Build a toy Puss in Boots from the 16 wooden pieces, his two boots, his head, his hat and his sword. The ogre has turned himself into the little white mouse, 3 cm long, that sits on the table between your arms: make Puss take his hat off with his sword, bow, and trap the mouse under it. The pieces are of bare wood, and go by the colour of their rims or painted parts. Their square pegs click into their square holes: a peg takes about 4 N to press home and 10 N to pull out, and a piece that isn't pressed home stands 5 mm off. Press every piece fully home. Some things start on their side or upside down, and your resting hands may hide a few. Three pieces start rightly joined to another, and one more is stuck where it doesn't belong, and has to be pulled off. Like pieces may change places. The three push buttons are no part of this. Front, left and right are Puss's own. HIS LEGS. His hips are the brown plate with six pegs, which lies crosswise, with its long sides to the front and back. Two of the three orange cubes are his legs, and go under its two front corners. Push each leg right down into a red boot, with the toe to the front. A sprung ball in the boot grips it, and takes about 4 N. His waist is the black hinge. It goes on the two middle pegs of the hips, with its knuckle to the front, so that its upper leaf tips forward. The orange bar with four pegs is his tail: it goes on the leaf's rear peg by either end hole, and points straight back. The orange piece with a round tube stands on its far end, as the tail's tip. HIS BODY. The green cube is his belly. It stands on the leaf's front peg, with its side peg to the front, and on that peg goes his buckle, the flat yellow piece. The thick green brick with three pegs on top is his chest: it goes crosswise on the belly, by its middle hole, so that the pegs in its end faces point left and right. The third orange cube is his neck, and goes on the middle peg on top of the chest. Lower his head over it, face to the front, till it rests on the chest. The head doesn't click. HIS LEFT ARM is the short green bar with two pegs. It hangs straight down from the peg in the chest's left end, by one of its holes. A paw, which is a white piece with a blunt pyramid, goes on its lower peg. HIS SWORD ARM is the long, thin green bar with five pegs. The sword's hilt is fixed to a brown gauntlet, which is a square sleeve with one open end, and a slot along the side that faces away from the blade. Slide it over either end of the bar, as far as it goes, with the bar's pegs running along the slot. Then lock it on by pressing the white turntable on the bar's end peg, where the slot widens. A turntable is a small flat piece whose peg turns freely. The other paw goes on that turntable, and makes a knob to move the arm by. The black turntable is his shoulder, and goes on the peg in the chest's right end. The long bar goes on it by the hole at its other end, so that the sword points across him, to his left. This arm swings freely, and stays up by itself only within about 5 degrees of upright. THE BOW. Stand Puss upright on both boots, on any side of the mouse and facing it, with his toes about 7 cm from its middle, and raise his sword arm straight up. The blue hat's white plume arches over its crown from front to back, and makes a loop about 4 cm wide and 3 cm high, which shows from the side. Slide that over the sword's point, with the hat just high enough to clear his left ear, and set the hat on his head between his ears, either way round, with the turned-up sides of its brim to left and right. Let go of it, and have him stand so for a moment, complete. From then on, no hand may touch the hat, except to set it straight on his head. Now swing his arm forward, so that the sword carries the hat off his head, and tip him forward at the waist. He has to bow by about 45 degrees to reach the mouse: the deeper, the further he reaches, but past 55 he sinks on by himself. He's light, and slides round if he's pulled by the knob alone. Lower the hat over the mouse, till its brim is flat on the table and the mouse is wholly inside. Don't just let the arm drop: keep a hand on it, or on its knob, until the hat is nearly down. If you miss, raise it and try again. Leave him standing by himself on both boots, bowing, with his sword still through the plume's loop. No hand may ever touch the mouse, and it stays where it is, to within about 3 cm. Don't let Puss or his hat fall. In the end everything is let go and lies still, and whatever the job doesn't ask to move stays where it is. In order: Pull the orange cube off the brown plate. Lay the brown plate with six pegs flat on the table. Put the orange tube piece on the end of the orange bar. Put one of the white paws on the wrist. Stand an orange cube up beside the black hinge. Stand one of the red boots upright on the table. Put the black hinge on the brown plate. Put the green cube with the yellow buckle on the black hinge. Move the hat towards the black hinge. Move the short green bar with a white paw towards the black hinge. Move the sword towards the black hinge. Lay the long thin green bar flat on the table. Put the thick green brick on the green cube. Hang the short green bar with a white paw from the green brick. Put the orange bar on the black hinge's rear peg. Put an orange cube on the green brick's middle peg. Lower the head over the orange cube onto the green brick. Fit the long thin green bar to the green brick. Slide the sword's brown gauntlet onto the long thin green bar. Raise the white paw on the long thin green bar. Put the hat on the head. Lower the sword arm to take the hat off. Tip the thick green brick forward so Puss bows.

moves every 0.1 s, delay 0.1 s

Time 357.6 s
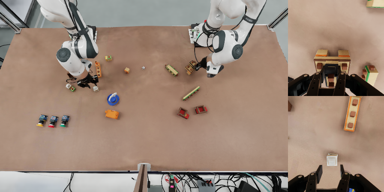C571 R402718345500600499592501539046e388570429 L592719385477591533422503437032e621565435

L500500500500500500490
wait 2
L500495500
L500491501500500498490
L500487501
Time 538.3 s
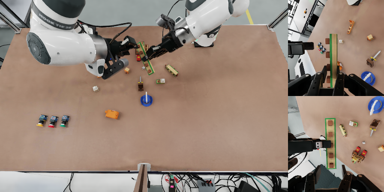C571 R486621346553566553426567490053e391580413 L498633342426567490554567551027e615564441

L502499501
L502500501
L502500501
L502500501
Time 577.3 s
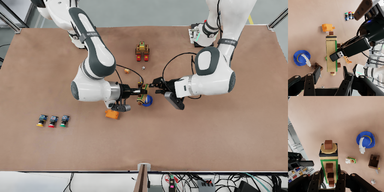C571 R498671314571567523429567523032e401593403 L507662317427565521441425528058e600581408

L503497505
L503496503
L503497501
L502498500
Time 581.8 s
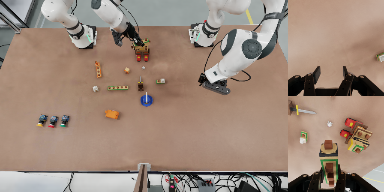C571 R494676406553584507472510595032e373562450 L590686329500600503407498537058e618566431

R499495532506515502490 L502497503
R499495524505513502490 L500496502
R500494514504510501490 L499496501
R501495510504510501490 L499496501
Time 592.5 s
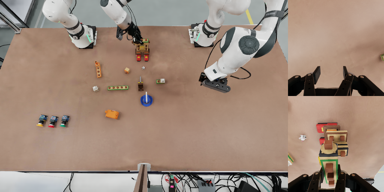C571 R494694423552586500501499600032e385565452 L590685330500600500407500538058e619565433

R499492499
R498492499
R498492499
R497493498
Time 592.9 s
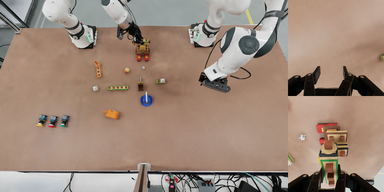C571 R494694423550586500500500600032e385565452 L590685330500600500407500538058e619565433

R497494498
R497494498
R497494498
R497494498
R497494498
R497494499
R497494499
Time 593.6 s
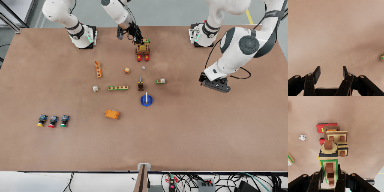C571 R494694423550587500501500600032e385565452 L590685330500600500407500538058e619565433

R497494499
R497494499
R497494500
R498494501
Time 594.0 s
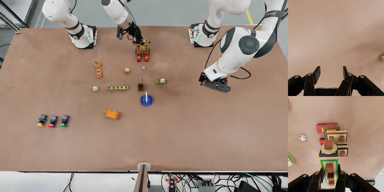C571 R494694422550587500501500600032e384565452 L590685330500600500407500538058e619565433

R499494502
R501494503
R502495503
R502497502
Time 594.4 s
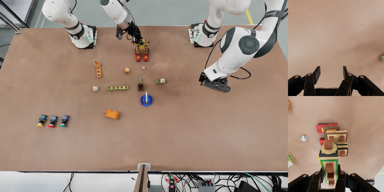C571 R493693422550586500501499600032e383564452 L590685330500600500407500538058e619565433

R502499501
hold
hold
hold
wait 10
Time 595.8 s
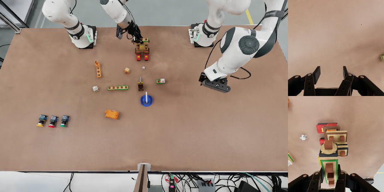C571 R493693423551586500501499600032e382564452 L590685330500600500407500538058e619565433

R500503500 L487506506502498501528
R500505500 L474512511503496500528
R500507500 L464516514504494501527
R500507500 L457522515505493501514
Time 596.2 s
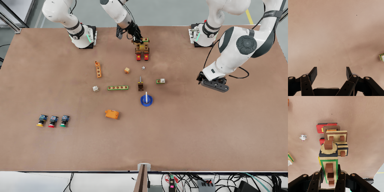C571 R493693423550586501501499600032e382564452 L586686332500600502406500535084e618565433

R500506499 L454526515505492500500
R501504498 L456527513505492500500
R501503498 L455527511505492500500
R502502498 L454526509505492500500
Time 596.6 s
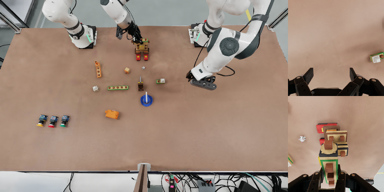C571 R493694423550587501501498600032e383564452 L573691339500600507404498529086e614567431

R502502498 L455524507505492500500
R502502497 L454524507505492500500
R503501497 L454525508505492499500
R504500497 L455525508505492499500
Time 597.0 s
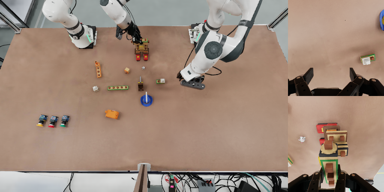C571 R493694423550586501501499600032e383564452 L561697343500599511403497522086e609569427

R503500498 L454526509505492499500
R502500499 L453527509506492499500
L455526509506492499500
L455528509506491499500
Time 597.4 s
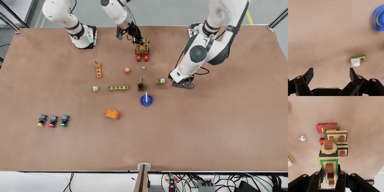C571 R494694423550586500501499600032e384564452 L549702348500599516401497515086e602572423

L456528509506491499500
L458528508505492499500
L468523505504494499500
L473522503504494499500
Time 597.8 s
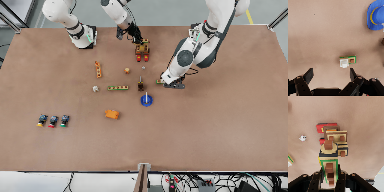C571 R494694422550586500501499600032e384565452 L538709352499598520400498508086e597576420

L478520503504494499500
L480519503504494499500
L481519503503495499500
L483517502503495499500
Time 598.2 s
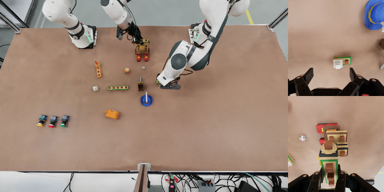C571 R494694422550586500501499600032e384565452 L534712353499597523400498504086e593579418

L484516502502496499500
L485515501502496499500
L486514501502496499500
L486514501502496499500
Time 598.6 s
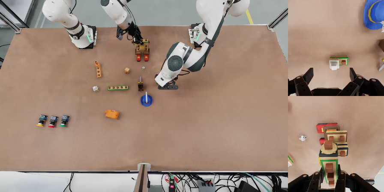C571 R494694422550586500501499600032e384565452 L531714354499597524400499501086e591580416

L487514501502497499500
L489512500502497500500
L491511499
L493509498
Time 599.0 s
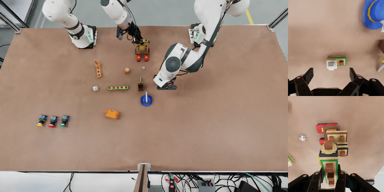C571 R494694422550586500501499600032e384565452 L530716355499597525400499500086e590581416

L494508498
L494508498
L494508498
L496508498
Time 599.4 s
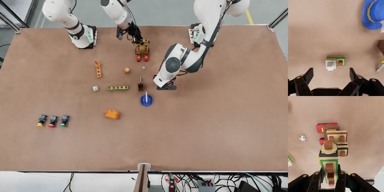C571 R494694423550586500501499600032e384565452 L529716355499597526400499499086e589582415

L497506498
L499504498
hold
hold
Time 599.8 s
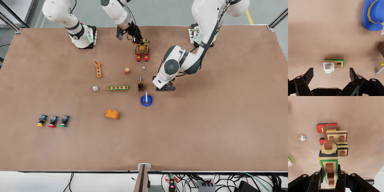C571 R494694423550586500501499600032e384565452 L528719355499596526400499498086e588584414

L501497500
L501497501
L501498502
L501498502
L501498502
L501498502
L501498502
L501498502
L500512507
L498526512500501501500
L497533513
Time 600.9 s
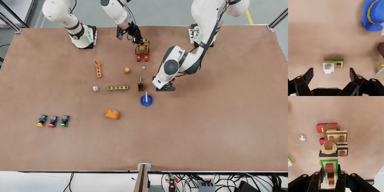C571 R494694423550586500501499600032e384565452 L528719356499596527400500498086e587584414

L497538511
L497539508
L497533505
L497527503
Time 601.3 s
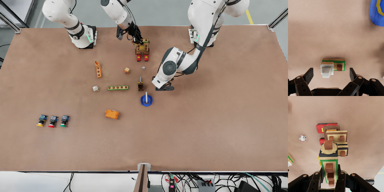C571 R494694423550586500501499600032e384565452 L528728359500596527400500497086e585586413

L497519501
L497514500499502502500
L496511500499502502500
L496510500499502502500
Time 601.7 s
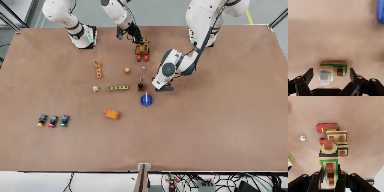C571 R494694423550586500501499600032e384564452 L528731360500596527400501497086e583588412

L496510500499502502500
L497510500499502502500
L497510499499502502460
L498509500499502502460
L499506500500502502460
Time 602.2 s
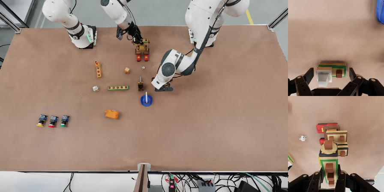C571 R493694423550586500501499600032e384564452 L527733360499597526400500498068e583589412

L500502500500501501460
L500501500500501501460
L500501499500501501460
L500501500500501501460
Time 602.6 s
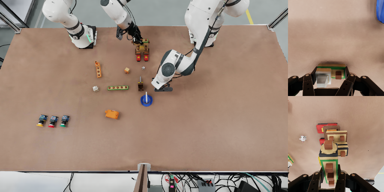C571 R493694423550586500501499600032e384564452 L527733360499597526400499498064e583589412

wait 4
L500495499
L500489499
L500465500
L500441500
L501443500
L504454501
